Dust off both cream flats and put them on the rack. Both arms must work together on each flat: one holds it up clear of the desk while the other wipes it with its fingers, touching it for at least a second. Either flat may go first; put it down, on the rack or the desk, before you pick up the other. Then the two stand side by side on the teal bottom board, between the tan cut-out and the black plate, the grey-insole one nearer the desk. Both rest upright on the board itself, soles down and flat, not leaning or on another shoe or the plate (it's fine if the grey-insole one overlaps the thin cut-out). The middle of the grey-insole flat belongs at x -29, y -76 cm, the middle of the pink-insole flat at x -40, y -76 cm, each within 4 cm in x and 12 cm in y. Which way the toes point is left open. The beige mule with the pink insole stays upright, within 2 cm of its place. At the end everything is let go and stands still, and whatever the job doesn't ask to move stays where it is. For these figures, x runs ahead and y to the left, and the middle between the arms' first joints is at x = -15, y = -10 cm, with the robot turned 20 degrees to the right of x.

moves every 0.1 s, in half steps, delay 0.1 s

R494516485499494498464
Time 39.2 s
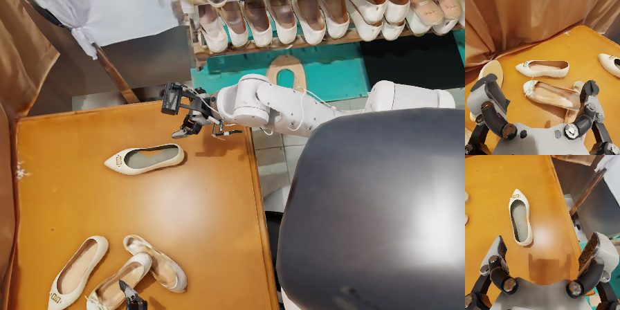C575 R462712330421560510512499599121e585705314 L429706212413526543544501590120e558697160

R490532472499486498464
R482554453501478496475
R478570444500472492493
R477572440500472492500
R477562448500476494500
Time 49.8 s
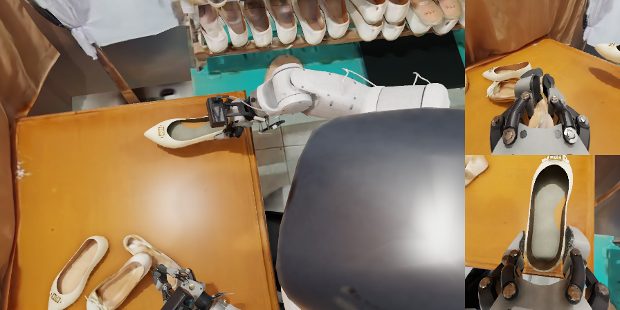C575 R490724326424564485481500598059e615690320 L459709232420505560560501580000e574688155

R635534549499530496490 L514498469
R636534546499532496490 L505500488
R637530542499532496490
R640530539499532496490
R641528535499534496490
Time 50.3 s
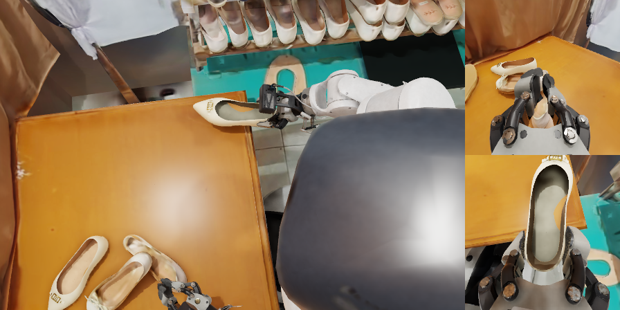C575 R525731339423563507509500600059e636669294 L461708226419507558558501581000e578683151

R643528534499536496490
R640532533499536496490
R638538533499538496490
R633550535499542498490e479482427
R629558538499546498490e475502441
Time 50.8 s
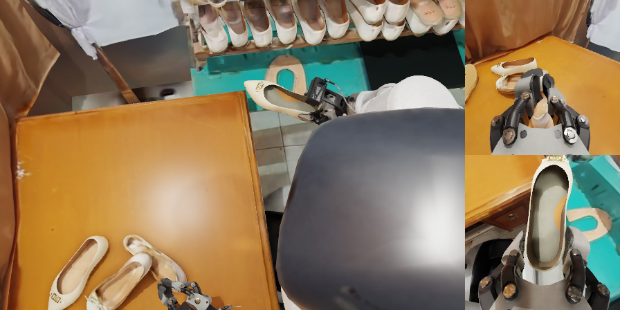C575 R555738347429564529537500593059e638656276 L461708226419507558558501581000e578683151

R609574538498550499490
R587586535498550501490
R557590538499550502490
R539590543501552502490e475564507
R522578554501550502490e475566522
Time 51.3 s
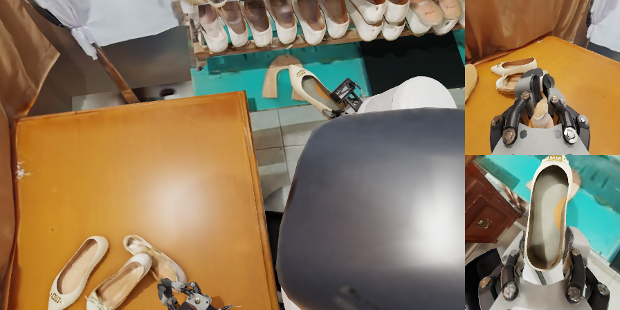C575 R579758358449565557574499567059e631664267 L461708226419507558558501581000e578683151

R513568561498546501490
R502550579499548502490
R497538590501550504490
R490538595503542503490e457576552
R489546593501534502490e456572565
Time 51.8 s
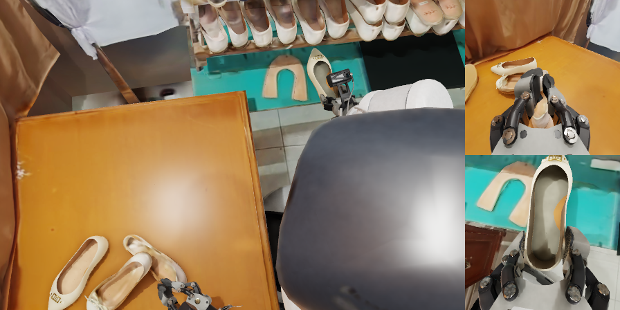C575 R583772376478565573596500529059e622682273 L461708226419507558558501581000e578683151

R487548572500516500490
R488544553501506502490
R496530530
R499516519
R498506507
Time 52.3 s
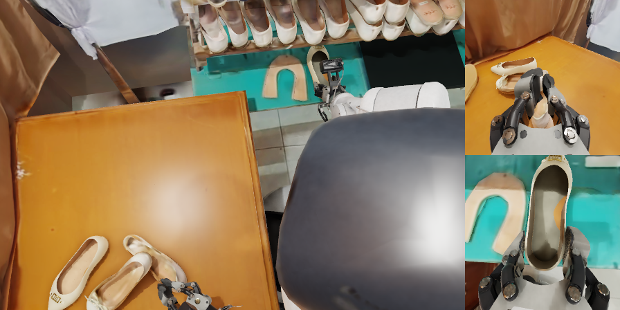C575 R582782390487565575598500517059e614693285 L461708226419507558558501581000e578683151

R501504502
hold
hold
R499502498500500500519
R499502498500500500519
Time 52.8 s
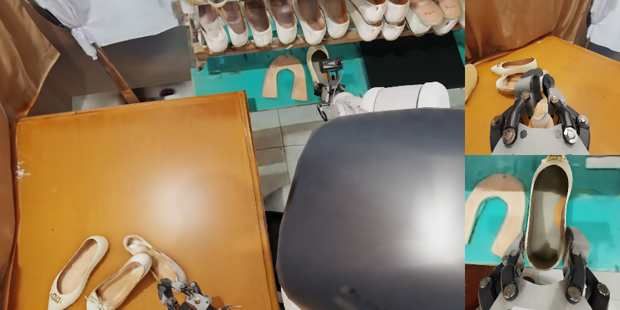C575 R582782391487565575598500517059e614693285 L461708226419507558558501581000e578683151

R499502498500500500516
hold
hold
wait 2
R501492487
R502482477
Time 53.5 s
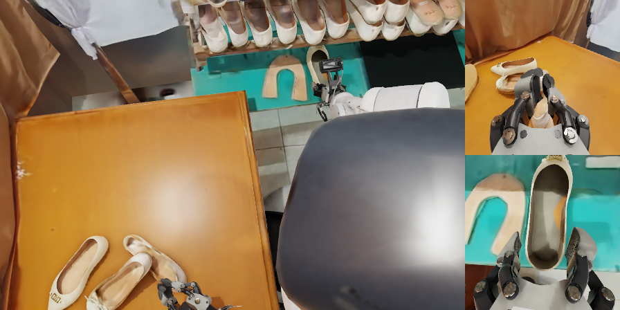C575 R581782391487564575599500517076e614693284 L461708226419507558558501581000e578683151

R505466459
R507456446
R508460448
R506468457
R504482476
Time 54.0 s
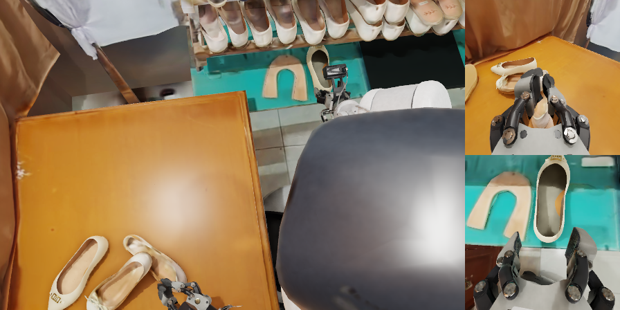C575 R582773379486564575599501517076e618687275 L461708226419507558558501581000e578683151

R504494491e513488501
Re510494507
hold
hold
hold
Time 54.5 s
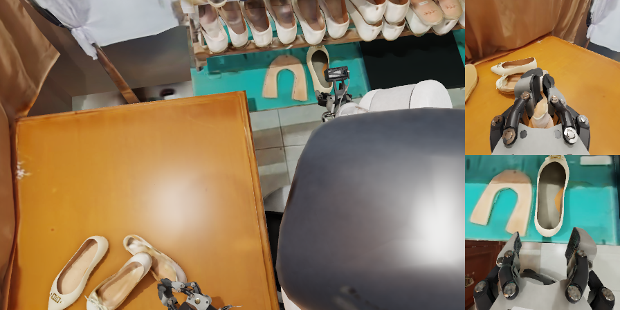C575 R582773378487565575599501517076e620684273 L461708226419507558558501581000e578683151

R492486494500490500508
R483474484499480498508
R475460470499468496506
R468450461498460499500
R465442456497454497500e563426517
R465440456499452496500e562422526
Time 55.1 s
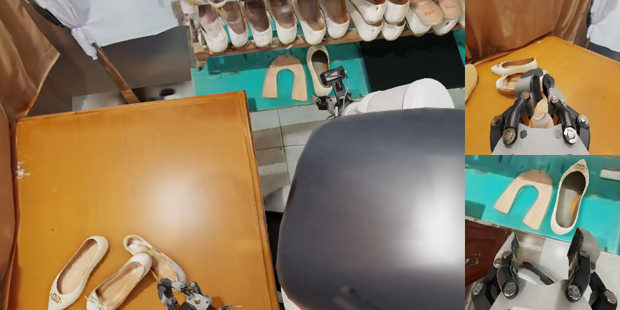C575 R575764372469565569591501541084e627676274 L461708226419507558558501581000e578683151

R451440452499450496500
R442442450499452496500
R423444447499452498500
R410448447499450498500
R395452447500452500500
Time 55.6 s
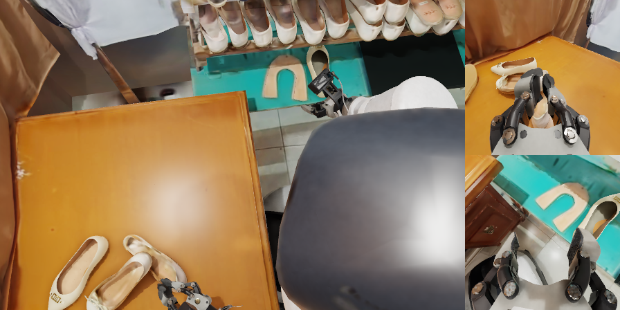C575 R560749359444567549566499575084e638662281 L461708226419507558558501581000e578683151

R388454449500454500500
R382458451501458502500
R377458454501460504500e489542557
R375464448501462504500e480554555
R375464448503466503500
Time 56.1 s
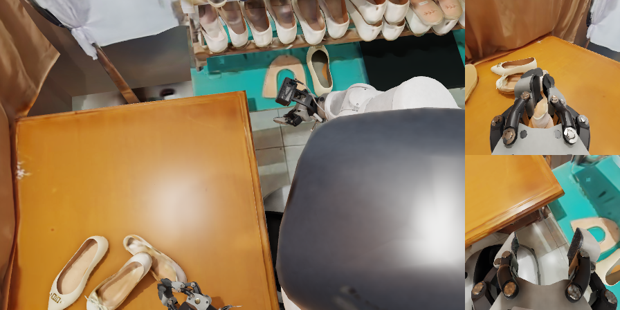C575 R532740346430567525533500594084e638666294 L461708226419507558558501581000e578683151

R377470440504468505500
R377472435504470505500
R380478430502472506500
R380478428504472505500
R385484425504474505500
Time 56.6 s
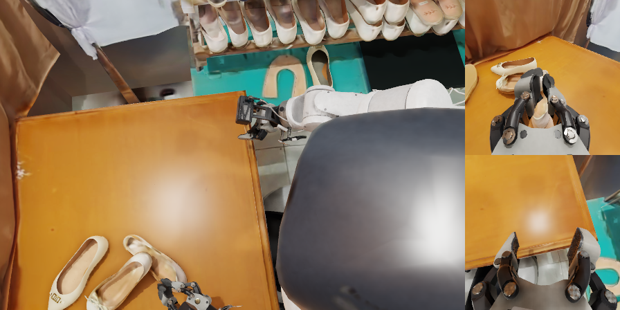C575 R503734330424565507507498600084e627682309 L461708226419507558558501581000e578683151

R386484422504476505500
R388488420504478505500
R387488418504478507500
R390490415504480505500
R392492414504482505500
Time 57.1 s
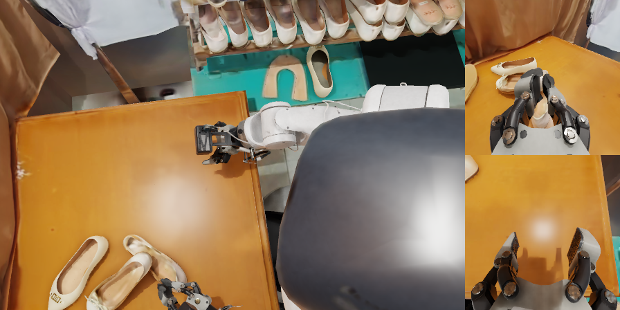C575 R476732310422563494487494599084e605698316 L461708226419507558558501581000e578683151

R392490412504482505500
R396494411505482505500
R395494409505482505500
R397496409504482505500
R397496409504484505500
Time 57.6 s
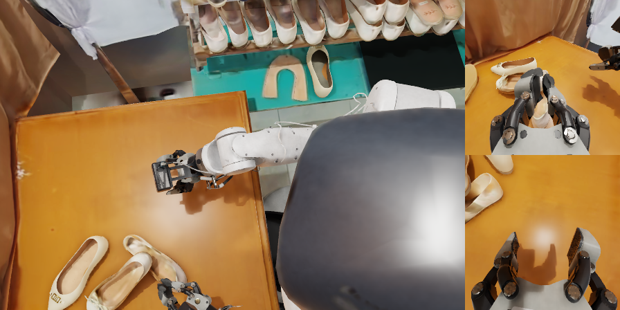C575 R449732286422560483471489595084e575706310 L461708226419507558558501581000e578683151

R397496409505484505500
R397494409505484503500
R398494411505484503500
R397494409504484505500
R399496408505484505500
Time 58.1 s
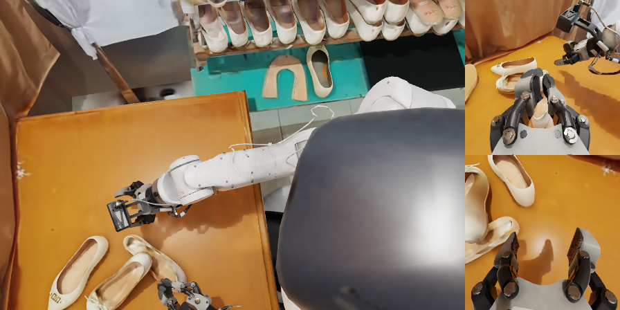C575 R427732266423559476460485590084e551704302 L461708226419507558558501581000e578683151

R410498419505486503500
R419496427505486503500
R437498447503490503500
R451496458502492501500
R474498480
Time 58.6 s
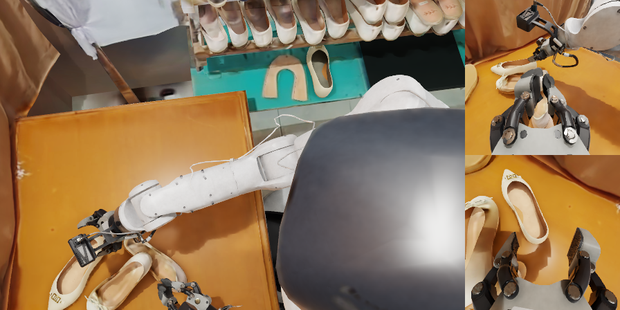C575 R407732248424557469450481585084e531693294 L461708226419507558558501581000e578683151

R490496493e485488504
hold
hold
hold
hold
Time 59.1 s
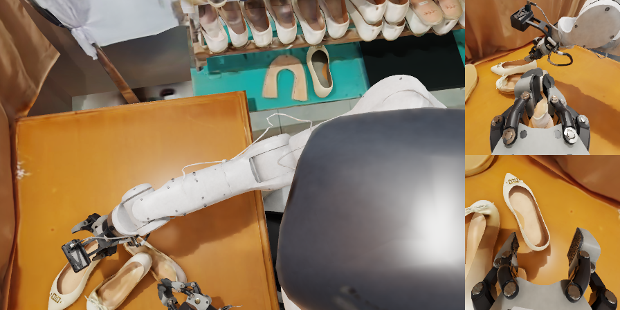C575 R405732246425558468449480584084e526690293 L461708226419507558558501581000e578683151

R498520494496498499500
R496542485493496496500
R497564482492496494500
R495568481493498496500
R499556488
R500538494
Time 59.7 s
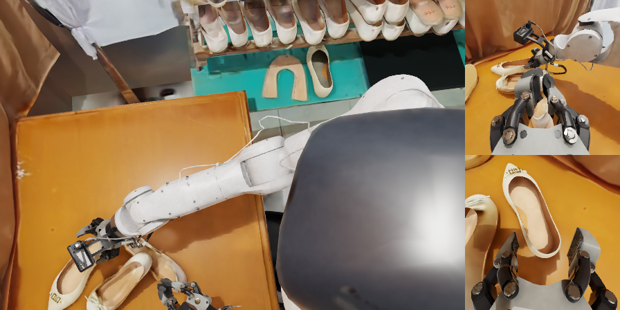C575 R404746243427558463447487584084e522685290 L461708226419507558558501581000e578683151

R497514497502500499460
R499504498502500499460
R499496496500500500460
R501498496500498500460
R501498496500498500460
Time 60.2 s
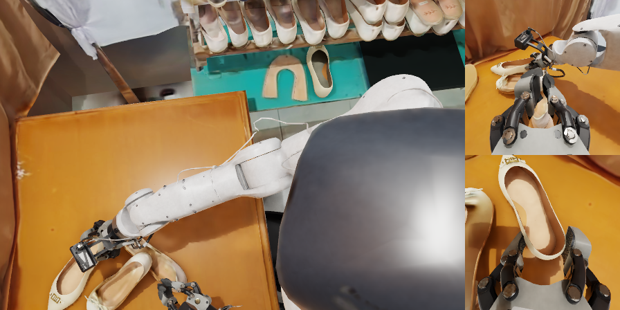C575 R404747243427558463447486584062e520683288 L461708226419507558558501581000e578683151

R501498498500500500460
hold
hold
hold
hold
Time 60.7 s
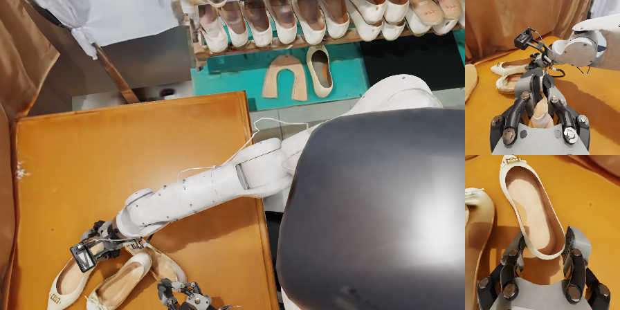C575 R404747242427558463447486584062e521683289 L461708226419507558558501581000e578683151

R496500514500504500490
R494500529500508500490
R489500555500514500490
R489500570498518501490
R501500575500520500490
R515500573500518500490
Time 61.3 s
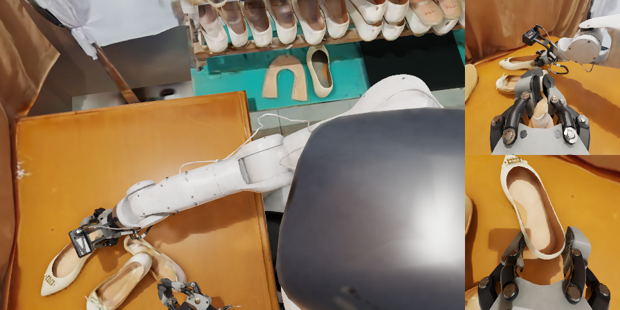C575 R402747254424558472456486589061e523686292 L461708226419507558558501581000e578683151

R537502558498514501490
R552504550498512501490
R546504531498508501490
R535504521e538524524
R517502510500502500517e517510516
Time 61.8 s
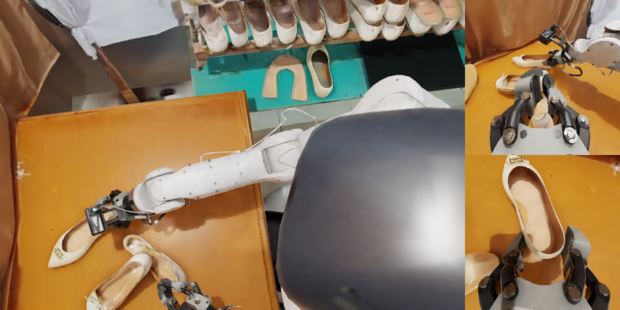C575 R410747266421557479466486593060e535697299 L461708226419507558558501581000e578683151

R507502502502500499518
R502502499499500498515
hold
hold
hold
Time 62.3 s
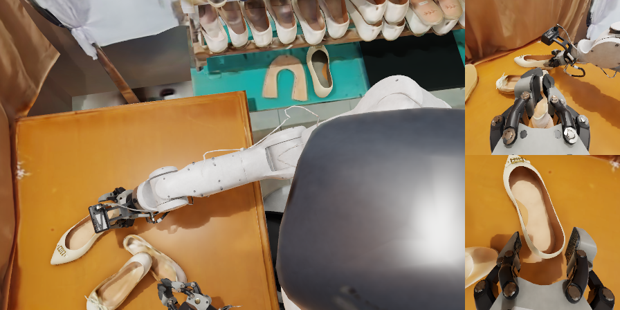C575 R412747267421558480466487593075e537697301 L461708226419507558558501581000e578683151

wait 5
R497502497499492496500
R494502493498486494500
R489500497495480491500
R488500495494472487500
R487500499495474489500
R485498500495478491500
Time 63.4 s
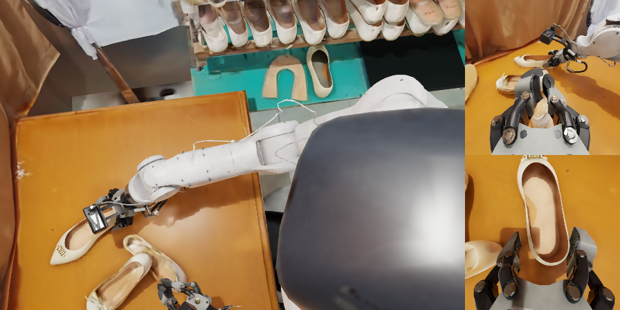C575 R411748264431563463449494586076e531693303 L461708226419507558558501581000e578683151

R487500499496482493500
R487496498496486495500
R493496498499492496460
R496496499500498500460
R499498498501500502460
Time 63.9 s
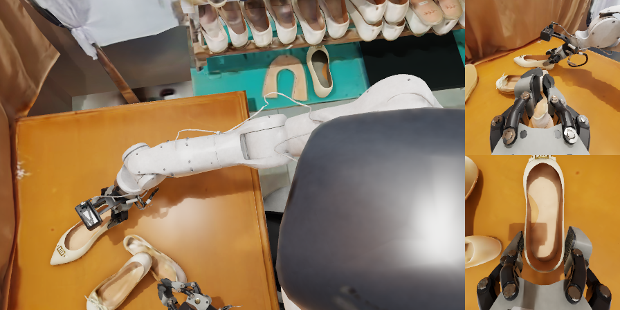C575 R409748264440565453438500579062e522686304 L461708226419507558558501581000e578683151

R499500498500500500460
R499500498500500500460
R499500498500500500460
hold
hold
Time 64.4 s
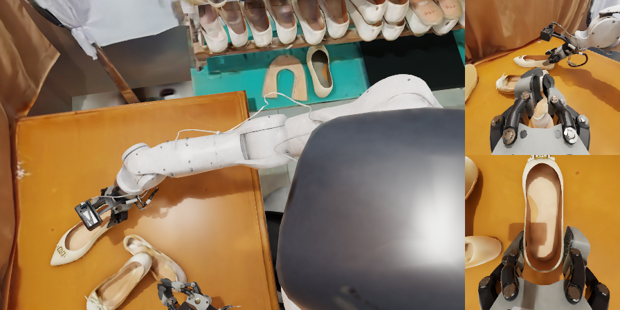C575 R409748264440565454439500579059e523686304 L461708226419507558558501581000e578684151

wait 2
R498472501
R499446502
R495408505 L490504522501502502500
R493388506 L479506543502504501500
R506376521 L465508573503508503500
R526378538 L455510590503512503500
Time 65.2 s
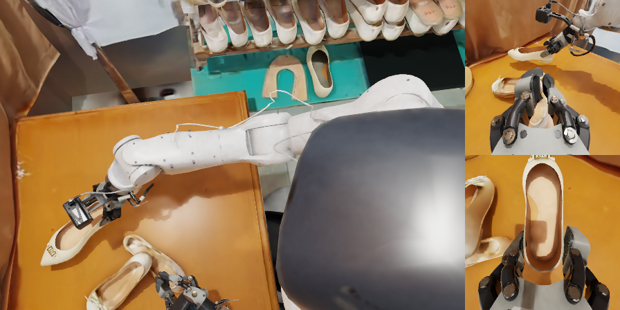C575 R410728265441566453438500579059e527689308 L458709233420505560560502580000e572689156

R554406564499504504490 L448510602505514503500
R571428575499506504490 L445508607504512505500
R587458585501506502490 L444510610504512505500
R590468589501506502490 L444510612505514505500
R584480582500506500490 L449508600504512505500
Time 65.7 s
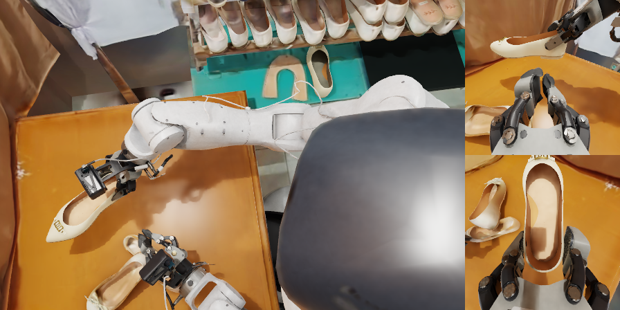C575 R428711283439565456441500581059e540696317 L444713259428501569569501572000e555700169

R575482572501506502490 L455506590503510503500
R559486554 L466506570503508503500
R546490543 L474504553501508504500
R523494523 L485504529
R507496510e509496518 L495498512
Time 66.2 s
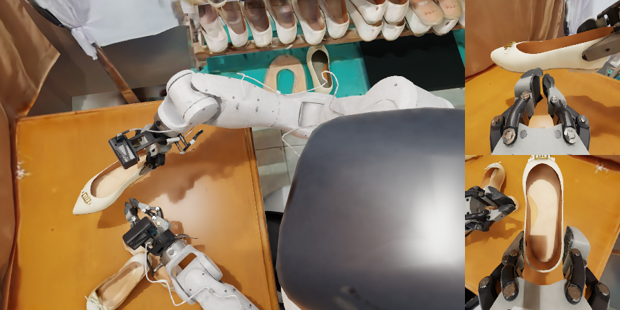C575 R441709296437565458443499583059e553699325 L436714274432498574573502568000e542703179

Re504496513 L502500506
R501496502 L502500506
R498494501 L501500504
R498494501
R498494501
R498494501
R498494501
R500496500
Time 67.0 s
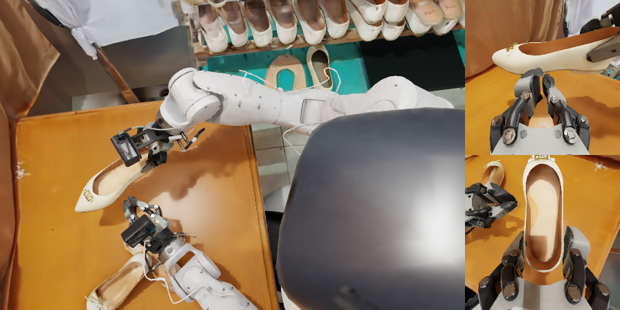C575 R441709296437565457443499582059e553699326 L436714274432498574574502568000e541703180

hold
hold
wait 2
L487498514502498499500
L474496526
L475496522
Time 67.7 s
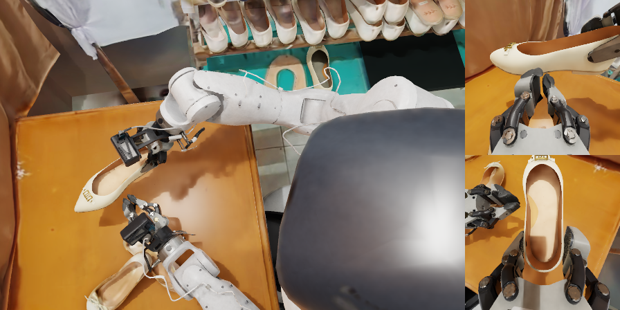C575 R441708296437565457443499582059e553699327 L434714277432497573573501568000e539703181

L478498510
L474502491
L466500474
R501502496 L457500465
L452500464
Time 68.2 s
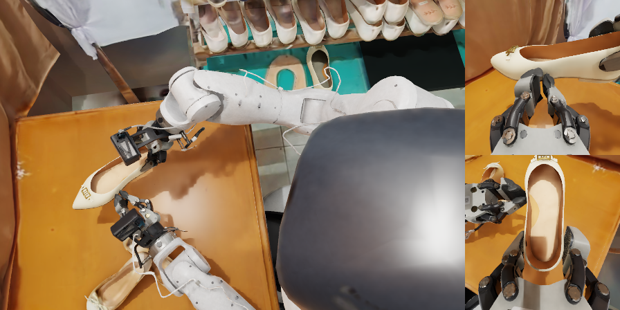C575 R441708297437565458444499583059e554699327 L430714277433497574574501567000e535702184

L459498472
L462498477
L478496490
L488496495
L498496501
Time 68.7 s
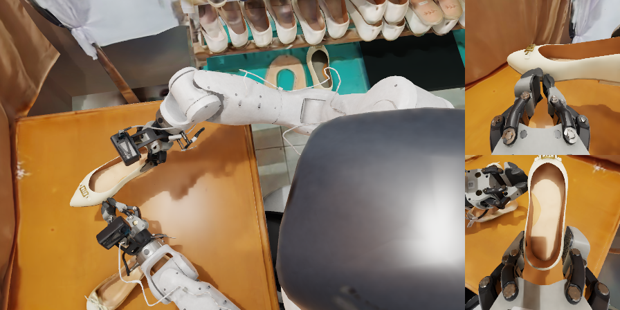C575 R441708296437565458444499583058e553699327 L423714273432498574574501568000e530702183

L505496503
L510496507
L514496513
L517494516
L520494519
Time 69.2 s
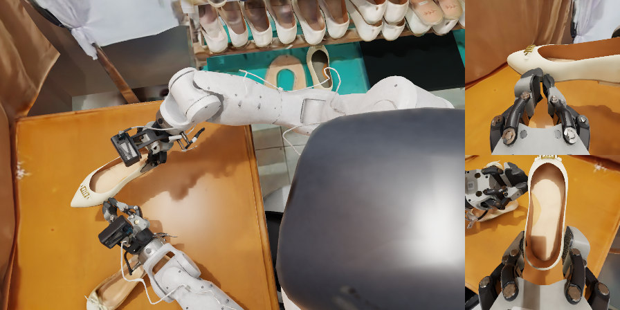C575 R441708296437565458443499582058e553699327 L424715273431498572572502569000e532702183

L520494519
L521496521
L521496521
L520496519
L518494520
